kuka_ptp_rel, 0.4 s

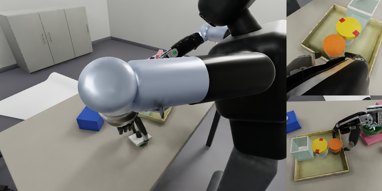R joints -99 -48 96 -81 -33 1 19, 345 -39 49, -47 54 -70, 76 65 -1, 55, tips 0 8 146, -9 79 135, -10 40 76, -28 43 76, -45 48 72. L joints -86 80 -103 -107 17 16 -14, 240 247 22, -32 -17 -93, 91 -33 -25, 63, tips -21 -2 143, -11 73 131, 0 49 79, 16 48 69, 34 54 70. Camera -32 591 496, 49 -67 -56, -81 -59 0

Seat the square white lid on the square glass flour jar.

R: PTP_REL {A1 -8.55, A2 -7.50, A3 -2.55, A4 -5.38, A5 -2.81, A6 3.67, A7 8.16}
R: GRIP(29.8)
R: SET_thumb({thumb_x 0.0, thumb_y 12.3, thumb_z -2.0})
R: SET_index({index_x 0.4, index_y -7.9, index_z -1.9})
L: GRIP(18.6)
